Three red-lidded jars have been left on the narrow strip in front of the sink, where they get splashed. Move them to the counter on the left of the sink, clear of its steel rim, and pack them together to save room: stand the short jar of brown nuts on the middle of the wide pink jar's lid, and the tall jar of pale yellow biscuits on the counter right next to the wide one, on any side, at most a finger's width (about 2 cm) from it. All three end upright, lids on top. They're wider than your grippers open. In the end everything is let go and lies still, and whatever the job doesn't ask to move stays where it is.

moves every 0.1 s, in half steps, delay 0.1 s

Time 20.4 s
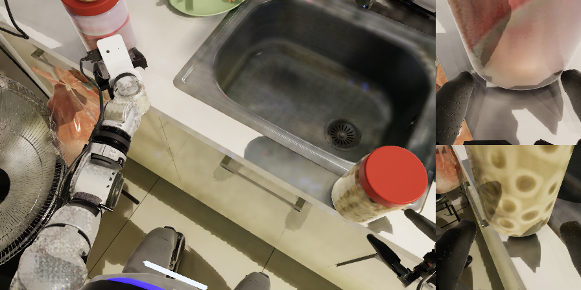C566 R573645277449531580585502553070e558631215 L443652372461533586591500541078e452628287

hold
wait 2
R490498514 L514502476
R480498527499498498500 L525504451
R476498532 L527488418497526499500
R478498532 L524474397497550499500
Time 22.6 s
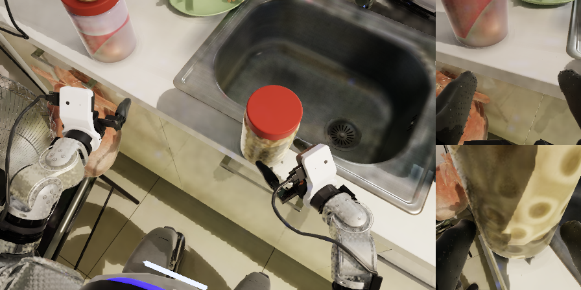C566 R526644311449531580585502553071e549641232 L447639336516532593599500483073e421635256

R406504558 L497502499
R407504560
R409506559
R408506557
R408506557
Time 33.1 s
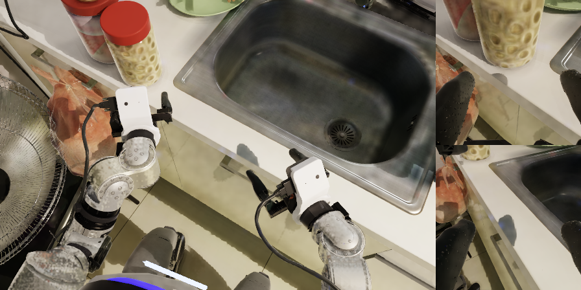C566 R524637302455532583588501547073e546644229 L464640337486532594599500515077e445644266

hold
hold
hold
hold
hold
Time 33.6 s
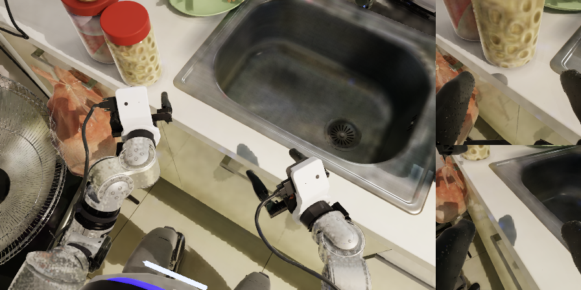C566 R524637302455532583588501547073e546644229 L464640337486532594599500515077e445644266

hold
hold
hold
hold
hold
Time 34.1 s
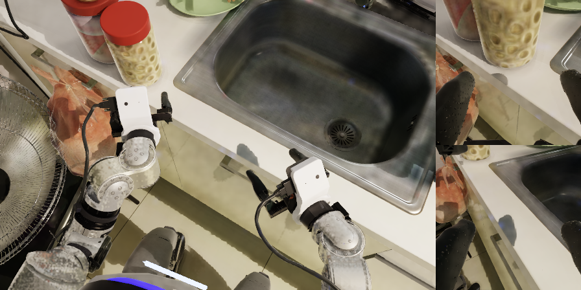C566 R524637302455532583588501547073e546644229 L464640337486532594599500515077e445644266

done
